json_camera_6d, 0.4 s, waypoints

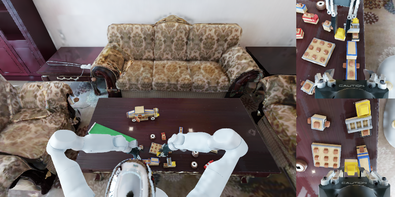R 85 441 1197, -45 55 70, -19 71 -68, 31. L -32 461 1176, 55 57 61, 3 72 -69, 74. Camera 1262, -3 -70 -71
{"right": {"position": [0.085, 0.441, 1.197], "rotation": [0.875, 0.434, 0.213, -0.187, 0.710, -0.679], "gripper": 0.031}, "left": {"position": [-0.032, 0.461, 1.176], "rotation": [0.836, -0.399, -0.376, 0.032, 0.720, -0.694], "gripper": 0.074}}

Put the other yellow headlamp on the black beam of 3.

{"right": {"position": [0.124, 0.499, 1.174], "rotation": [0.881, 0.303, 0.362, 0.037, 0.720, -0.693], "gripper": 0.000}, "left": {"position": [-0.032, 0.461, 1.176], "rotation": [0.836, -0.399, -0.376, 0.032, 0.720, -0.693], "gripper": 0.075}}
